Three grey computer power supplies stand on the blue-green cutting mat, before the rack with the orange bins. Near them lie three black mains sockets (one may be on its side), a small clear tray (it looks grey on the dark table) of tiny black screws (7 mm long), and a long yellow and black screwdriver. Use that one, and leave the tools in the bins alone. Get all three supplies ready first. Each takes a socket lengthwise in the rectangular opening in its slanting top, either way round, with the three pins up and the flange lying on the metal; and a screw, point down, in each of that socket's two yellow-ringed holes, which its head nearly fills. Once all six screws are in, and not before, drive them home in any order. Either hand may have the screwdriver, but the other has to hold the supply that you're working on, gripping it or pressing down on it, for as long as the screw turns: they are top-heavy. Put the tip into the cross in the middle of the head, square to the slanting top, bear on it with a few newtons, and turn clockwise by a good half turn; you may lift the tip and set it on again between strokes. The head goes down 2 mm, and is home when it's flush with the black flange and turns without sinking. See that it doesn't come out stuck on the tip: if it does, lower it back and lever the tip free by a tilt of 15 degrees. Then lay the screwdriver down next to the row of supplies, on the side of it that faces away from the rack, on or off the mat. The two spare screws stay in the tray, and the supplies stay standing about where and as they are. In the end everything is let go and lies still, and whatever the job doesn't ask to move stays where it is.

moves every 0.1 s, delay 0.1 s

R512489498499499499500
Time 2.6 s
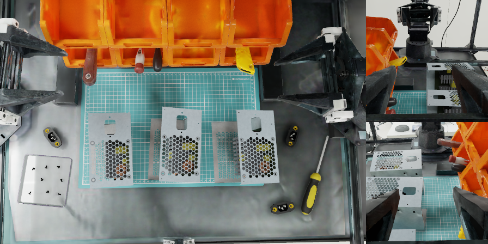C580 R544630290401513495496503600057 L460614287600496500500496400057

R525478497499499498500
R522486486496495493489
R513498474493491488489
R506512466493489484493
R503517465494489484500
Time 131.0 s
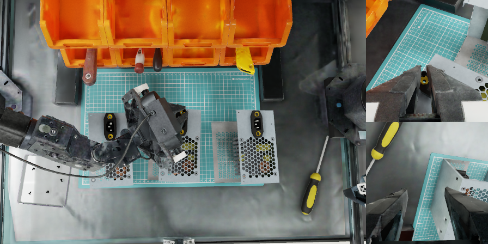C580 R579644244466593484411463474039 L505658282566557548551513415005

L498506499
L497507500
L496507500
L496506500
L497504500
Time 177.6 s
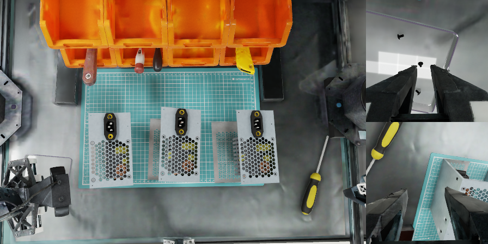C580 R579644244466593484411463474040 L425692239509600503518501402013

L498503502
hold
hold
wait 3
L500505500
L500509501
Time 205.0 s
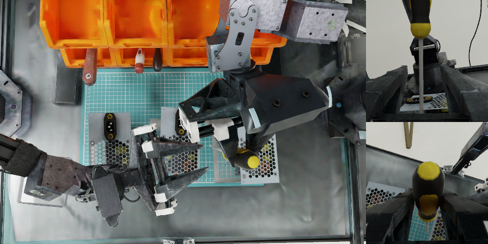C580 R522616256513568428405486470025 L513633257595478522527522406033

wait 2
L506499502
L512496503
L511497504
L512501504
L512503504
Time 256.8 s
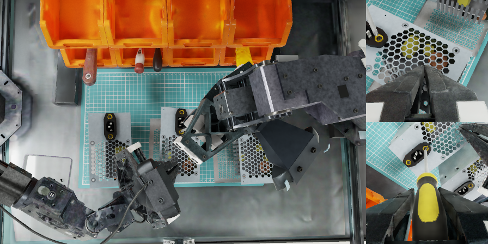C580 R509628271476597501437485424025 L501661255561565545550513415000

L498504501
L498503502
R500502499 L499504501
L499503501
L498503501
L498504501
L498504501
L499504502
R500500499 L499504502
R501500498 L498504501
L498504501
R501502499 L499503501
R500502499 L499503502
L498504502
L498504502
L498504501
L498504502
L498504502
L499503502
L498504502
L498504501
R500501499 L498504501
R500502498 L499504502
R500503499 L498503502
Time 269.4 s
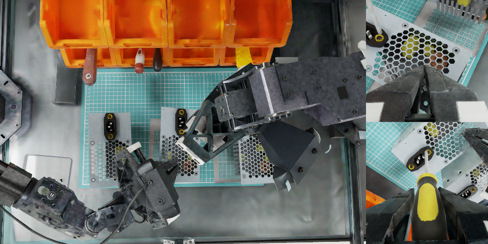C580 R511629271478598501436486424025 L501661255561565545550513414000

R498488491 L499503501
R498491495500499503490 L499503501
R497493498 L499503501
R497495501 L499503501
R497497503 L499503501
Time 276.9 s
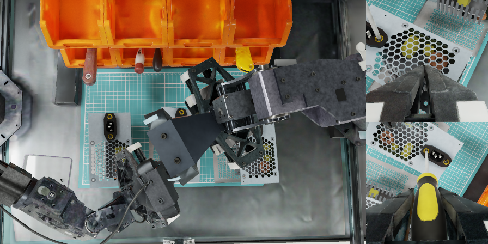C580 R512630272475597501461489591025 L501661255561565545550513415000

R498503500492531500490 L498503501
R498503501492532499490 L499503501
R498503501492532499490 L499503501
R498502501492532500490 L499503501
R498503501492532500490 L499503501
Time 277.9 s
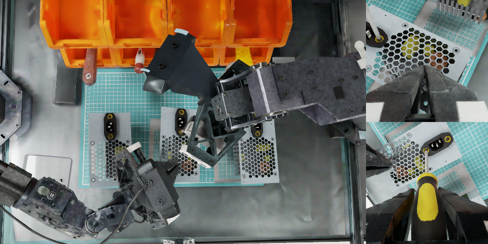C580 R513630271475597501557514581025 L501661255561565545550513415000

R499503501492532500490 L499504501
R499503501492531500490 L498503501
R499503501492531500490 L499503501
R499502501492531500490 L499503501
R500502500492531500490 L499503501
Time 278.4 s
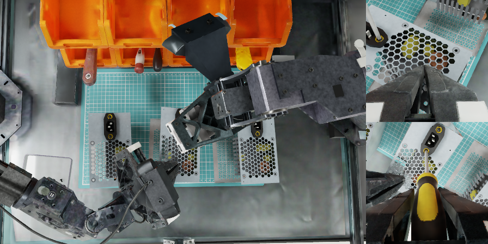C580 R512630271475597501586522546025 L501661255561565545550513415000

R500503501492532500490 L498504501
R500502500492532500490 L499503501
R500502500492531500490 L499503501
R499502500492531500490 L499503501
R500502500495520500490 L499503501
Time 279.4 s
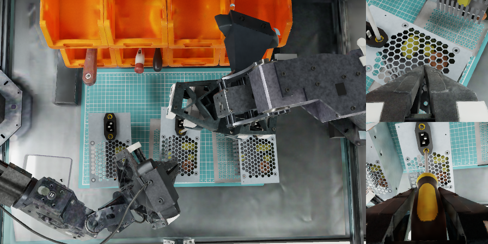C580 R512630270475597500595525483025 L501661255561565545550513415000

R499503500 L499503501
R499503500 L499503501
R500499500 L499503501
R501495500 L499503501
R503489500 L499503501
R503484500 L499503501
R501485500 L499503501
R498489500 L499503501
R497492500 L499503501
R497492500 L499503501
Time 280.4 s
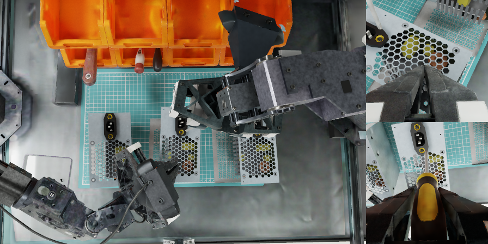C580 R514628270477597500596523483025 L501661255561565545550513414000

R498494500 L499503501
R499497501 L498504501
L499503501
L499503501
L499503501
L499503501
L499503501
L499503501
L498503500
L499503501
L499503501
R500499499506479499490 L499503501
R500500500511458499490 L499503501
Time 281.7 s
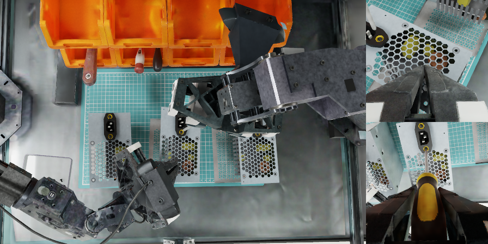C580 R513626271475597501596525490025 L501661255561565545550513414000

R500500499514446499490 L498504501
R500502499515444499490 L499503501
R500502499515443499490 L499503501
R500502499515443498490 L499503501
R500502498515443498490 L499503501
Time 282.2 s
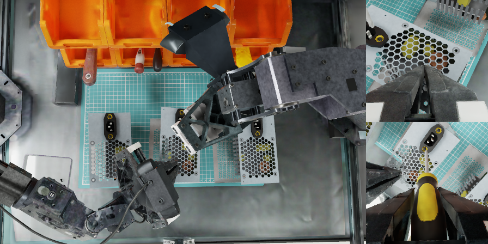C580 R514626272475597501572518567025 L501661255561565545550513414000

R500502498515443499490 L498503501
R499503497515443498490 L499503501
R499502497514443498490 L499503501
R500502497514443498490 L499503501
R500502496514443499490 L499503501
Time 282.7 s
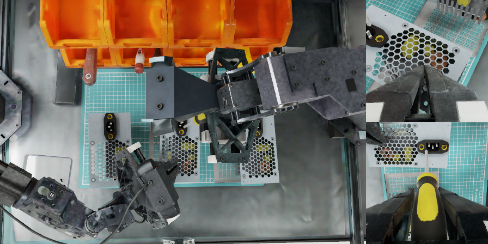C580 R513626274475597501490496599025 L501661255561565545550513414000

R500503495514443499490 L499504501
R501502496514443498490 L499503501
R502503495514443498490 L499503501
R502503495514444498490 L498503501
R502503496514443498490 L499503501
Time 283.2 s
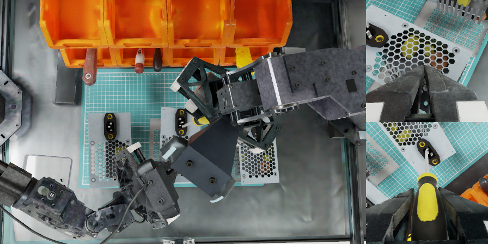C580 R511625274475597501416478549025 L501661255561565545550513414000

R502503496514443498490 L499503501
R503503496514443498490 L499503501
R503504496514443498490 L499503501
R503503496514443498490 L499503501
R504502496514443498490 L498503500
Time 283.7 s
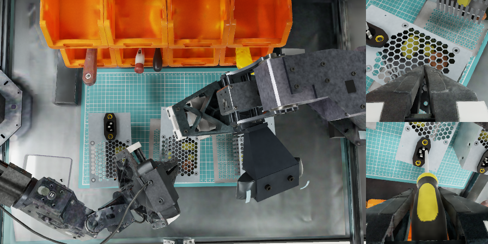C580 R510625273475597501416479450025 L501661255561565545550513414000

R504503504508467498490 L499503501
R504503509502490498490 L499503501
R504503512499502499490 L499503501
R504503514498504499490 L499503501
R504502510498503499490 L499503501
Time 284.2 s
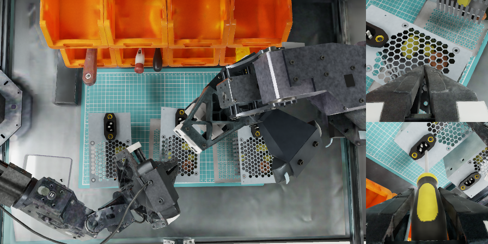C580 R510625276475597502432484428025 L501661255561565545550513414000

R503503507498502499490 L498503501
R503504506 L499503501
R503505506 L499503501
R503506506 L498503501
R503506506 L499503501
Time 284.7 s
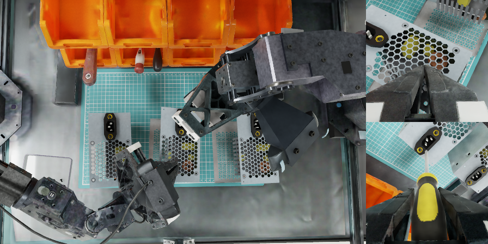C580 R509626279475597502431483430025 L501661255561565545550513414000

R504505503 L499503501
R504503501 L499503501
R504503499 L498503500
R504502499 L499503501
R504502499 L499503501
R504502500 L499504501
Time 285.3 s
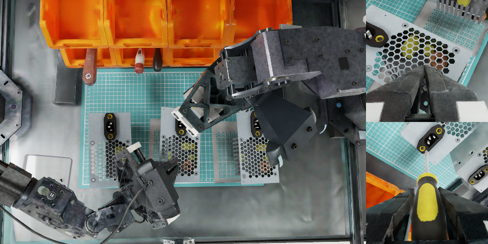C580 R510627280475597502431483430025 L501661255561565545550513414000

R503502500 L499503501
R502501500 L498503501
L499503501
L499503501
L499503501
R500501502 L499503501
R501502504 L499503501
R501503505 L499503501
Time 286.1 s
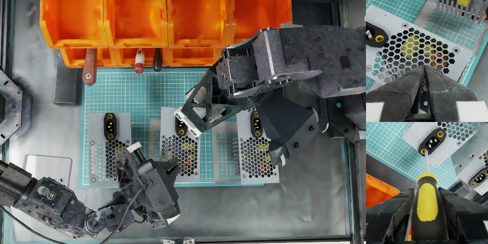C580 R511628280476597501431483430025 L501661255561565545550513414000

R500502504 L499504501
R499502502 L499503501
R499502501 L498503501
R499502501 L498503501
R499502500 L498504501
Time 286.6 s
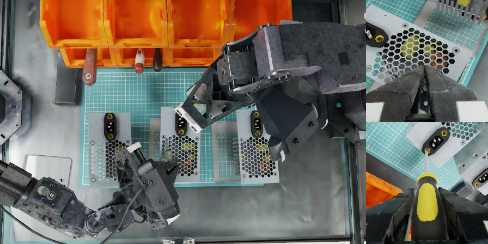C580 R511629281476597501431483430025 L501661255561565545550513414000

L499503501
L499503501
L499503501
L499503501
L499503501
L499503501
L499503501
L499504501
L498503500
L498503501
L499503501
R499502500 L499503501
R499503500 L499503501
R499503500 L499503501
R500503500 L499503501
R500503500 L499503501
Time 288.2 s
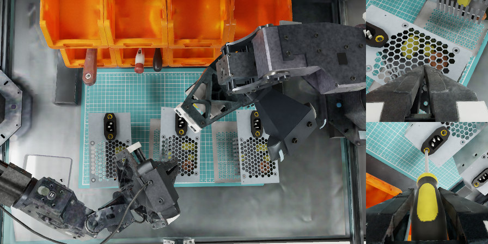C580 R510629281475597501431483430025 L501661255561565545550513414000

R500504500 L498504501
R500504500 L499503501
R500504499 L499503501
R500503500 L499503501
R500503500 L499503501
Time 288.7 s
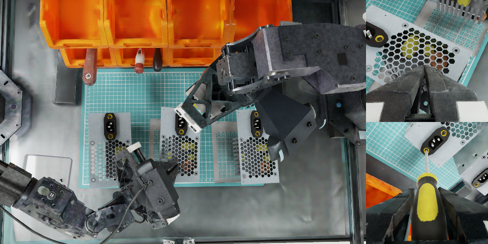C580 R510629281475597501431483430025 L501661256561565545550513415000

R500503500 L499503501
R500503500 L499503501
R500502500 L499503501
R500502500 L499503501
R500503499497513499490 L499503501
R500503499494524499490 L498503501
R500502499492530500490 L498503501
R499502499492531500490 L499503501
R499502499492531500490 L499503501
R499502499492531499490 L499503501
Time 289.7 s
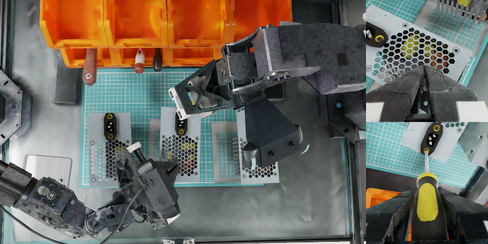C580 R511629282475597500410477464025 L501661256561565545550513415000

R499502499492532499490 L499503501
R498502498492531500490 L499503501
R498502498492531500490 L499503501
R498502499492531500490 L499503501
R498502499492531499490 L499503501
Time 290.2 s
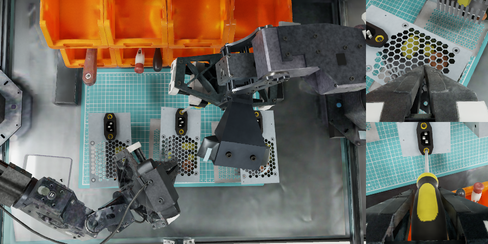C580 R511630282475597500405475520025 L501661256561565546550513415000

R498502499492532499490 L499503501
R498502499492532500490 L498503501
R498502499492531500490 L499503501
R497502499492531500490 L499503501
R498502499492531500490 L499503501
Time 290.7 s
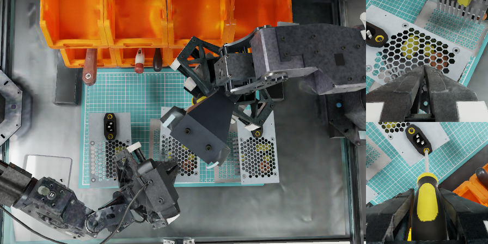C580 R512630283475597500428481567025 L501661256561565546550513415000

R498502499492531500490 L499503501
R497502500492532500490 L499503501
R498502500492532500490 L499503501
R498502500492531500490 L499503501
R497501500492531500490 L498503500
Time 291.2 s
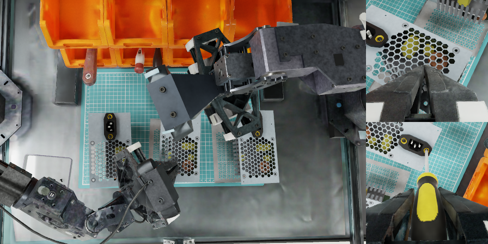C580 R512630283475597501465490593025 L501661256561565546550513415000

R497501501492532500490 L499503501
R497502501492532500490 L499503501
R497502501492532500490 L499503501
R497502501492531500490 L499503501
R498501501492531500490 L499503501
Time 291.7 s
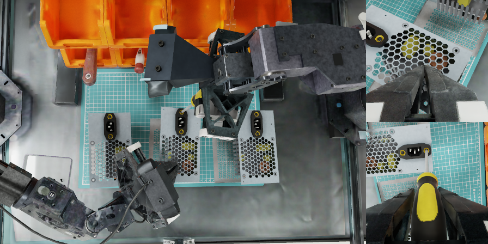C580 R513630282475597501520504598025 L501661256561565546550513415000

R498501501492532500490 L499503501
R498501501492532500490 L499503501
R498501501492532500490 L498503501
R498502500492531500490 L499503501
R498502501492531500490 L499503501
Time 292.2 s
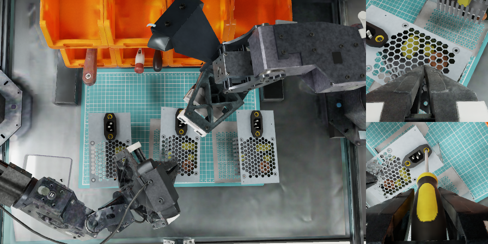C580 R513631281475597500565516574025 L501661256561565546550513415000

R498502501492531500490 L498503501
R499502501493531500490 L499503501
R499502501493531500490 L499503501
R499502501493531500490 L498503501
R499502501493531500490 L499503501
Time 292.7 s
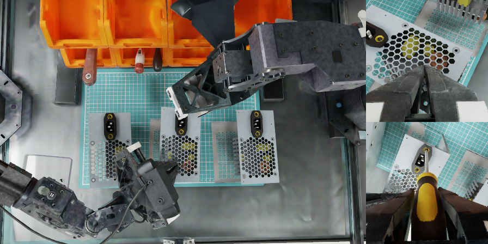C580 R513630281475597500590523536025 L501661256561565546550513415000

R499502501493532500490 L499503501
R499502501493532500490 L499503501
R499503501493531500490 L499503501
R499502501493531500490 L499503501
R500502501496519500490 L499503501
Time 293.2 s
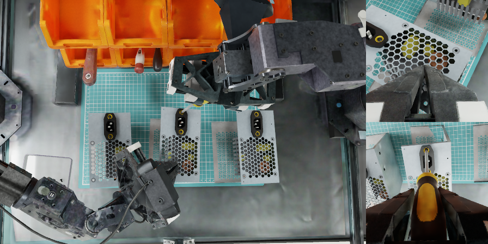C580 R512630280475597501595524479025 L501661256561565546550513415000

R500502501499508500490 L499503501
L498503500
L498503501
R499502501 L499503501
R499502501 L499503501
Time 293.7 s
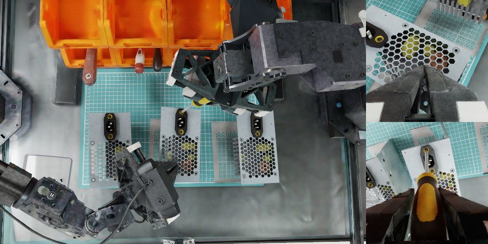C580 R512630280475597500593524472025 L501661256561565546550513415000

R499502500 L499503501
L499503501
R501498501 L499503501
R502494501 L499503501
R503488501 L499503501
R504483501 L499503501
R502485500 L499503501
R500488500 L498503501
R498490500 L499503501
R497491500 L499503501
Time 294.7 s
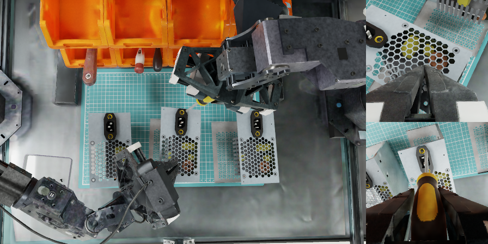C580 R514628280478597501594522472025 L501661255561565545550513414000

R498491501 L499503501
R498491501 L499503501
R498493500 L498503500
R499495500 L499503501
R499497500 L499503501
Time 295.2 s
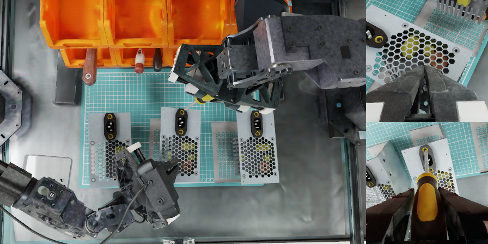C580 R513627281476597501593523472025 L501661255561565545550513414000

L499503501
L498504501
L499503501
L498504501
R501499500505480500490 L500488501
R500499499510460499490 L500474501500500500500
R500499499508466499490 L501473500
R500500499509464499490 L501461505498500497500
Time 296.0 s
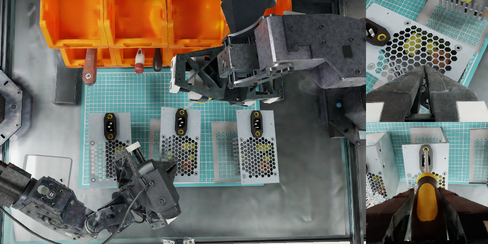C580 R514626281476597501597524506025 L500659256558567546550515415000

R500501499511456499490 L501452511498499497500
R500502499508466499490 L501457511498499497500
R499501499508469499490 L488469507497495498500
R499501499508465499490 L473481502496492500500
R499501499509463499490 L466485499496491501500
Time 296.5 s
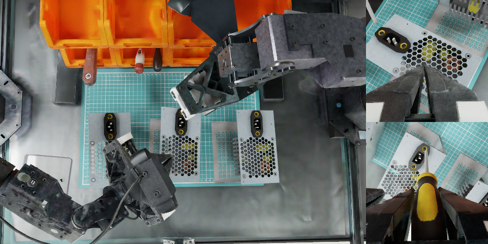C580 R514626282475597501577519561025 L495650259555569548554514417000

R499502499509463499490 L462490496497492501500
R499502499509462499490 L460493496497491502500
R499502498509462499490 L459495497497491502500
R499502498510462499490 L459498499498491502500
R499502498510460499490 L459501500499491502500
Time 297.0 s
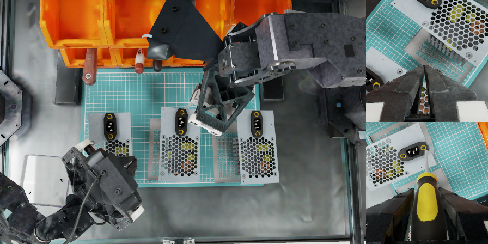C580 R514626283475597501529506596025 L477651257544573552565514425000

R499502498509463499490 L463502501500492502500
R499502497510456499490 L474513501500495501500
R499502497512449499490 L485524501500497500500
R499503497514444498490 L494517500
R499503497514444498490 L499508499
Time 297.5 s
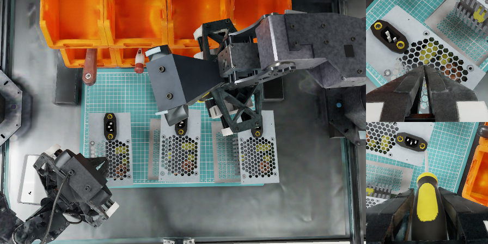C580 R513626284475597501464489593025 L466657258538574555571515431000

R500503496514444498490
R500503496513444498490
R500503496513443498490
R500502496513443498490
R501503496513443498490
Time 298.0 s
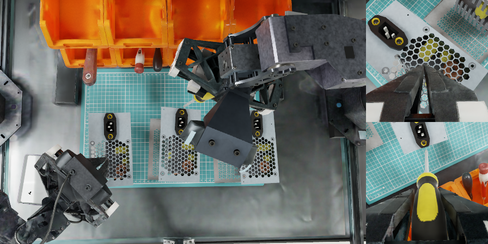C580 R512625284475597502406476523025 L466658258537575555571516431000

R501503497513444498490
R501503497513444498490
R501503497513444498490
R498489495508464499490
R495474494502485500490
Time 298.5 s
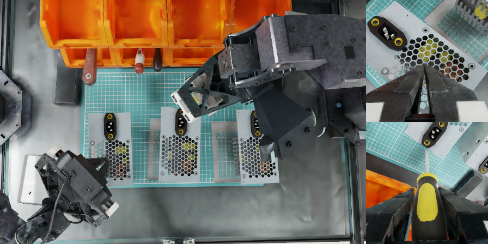C580 R510623283475597502427482434025 L466658258538574555570516431000

R495478494500497500490
R483491488499498500490
R471500481499497501490
R466503479498496501490
R464505477498496502490
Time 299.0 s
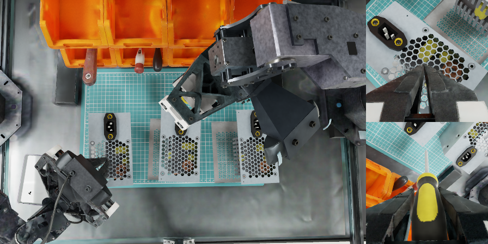C580 R502615278471596501430479431025 L466658258538574555570516431000

R464508476498497502490
R465510475498496502490
R468514477498497502490
R472516481499498501490
R476516485499498501490
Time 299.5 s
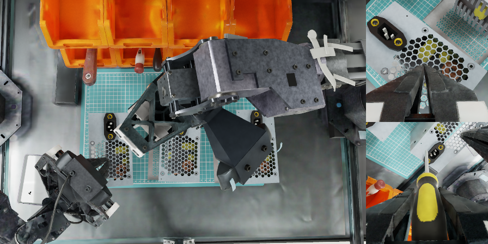C580 R489617271467594499434476429025 L466658257538574555570516431000

R482513489
R486512492
R488513494
R490514495
R492512495
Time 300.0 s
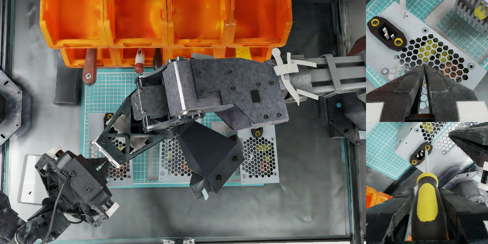C580 R482622269466594498435475428025 L466658257538574555571516431000

R493511496
R493509496
R493509497
R493509497
R495507498
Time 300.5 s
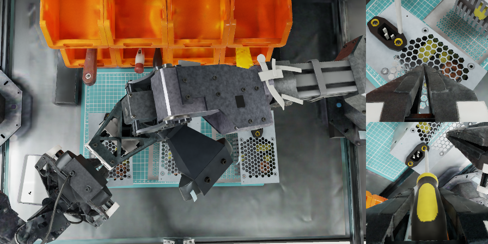C580 R479625268466594498435475428025 L466658257538574555571516431000

R498505498
R499504498
R499504498
R500504498
R500504499
R500504499
R500504500
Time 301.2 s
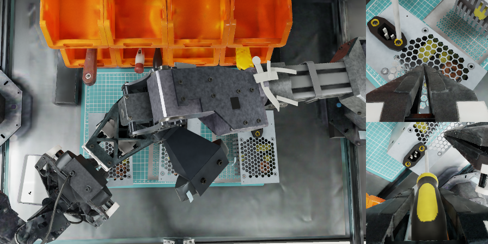C580 R478625268465594498435474428025 L466658257538574555571516431000

R500503500
R500502501
R500503500
hold
hold
